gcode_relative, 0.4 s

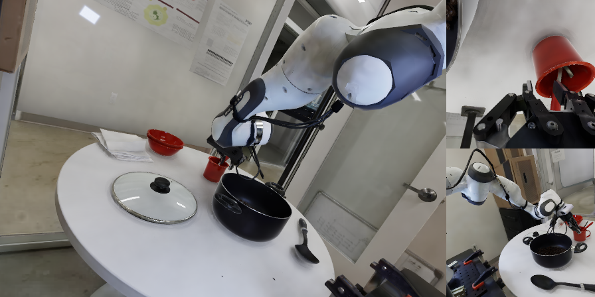R 785 -170 88, 31 -39 -87, 88 46 10, 39. Camera 142 458 369, 72 -65 -24, -53 -75 40

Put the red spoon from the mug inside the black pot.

G91 G1 X15.6 Y-18.5 Z57.2 A6.5 B-6.6 C1.0 S38.4
